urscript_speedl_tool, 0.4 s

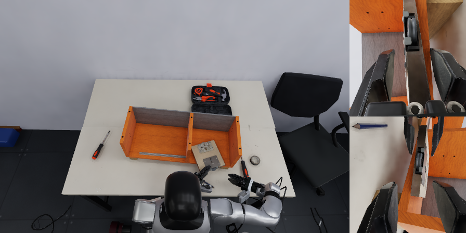R 295 1003 291, -84 28 47, -22 -96 18, 40. L 192 1013 339, 72 1 69, -1 100 0, 37. Camera 1094, 2 84 54, 100 -2 0

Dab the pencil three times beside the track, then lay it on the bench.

speedl(in_tool([0.000, 0.000, 0.000, 0.00, 0.00, 0.00]), a=5) # right
rq_move(133) # right
speedl(in_tool([-0.001, -0.005, 0.011, -0.01, -0.03, 0.00]), a=5) # left
rq_move(164) # left
